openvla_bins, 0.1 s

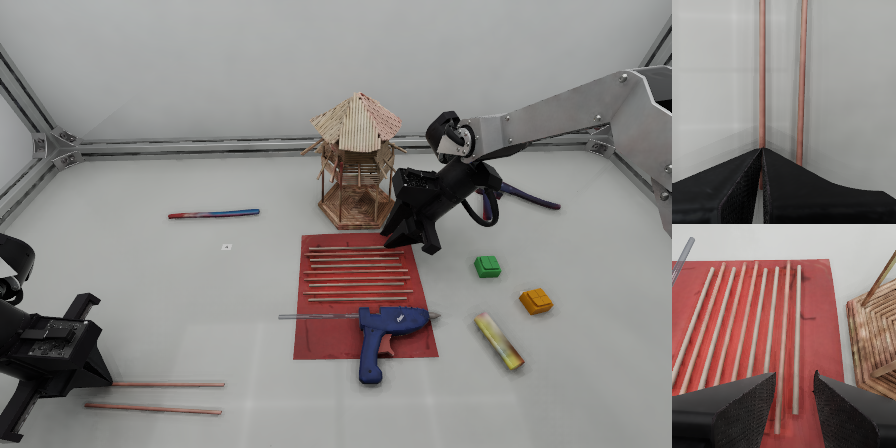R 94 25 586, -57 58 58, -2 -72 69, 29. L -314 213 442, 27 67 69, -1 72 -69, 3. Camera 475, -1 -69 -72

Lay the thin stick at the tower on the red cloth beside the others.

130 125 123 128 128 128 86 130 121 123 128 129 128 0
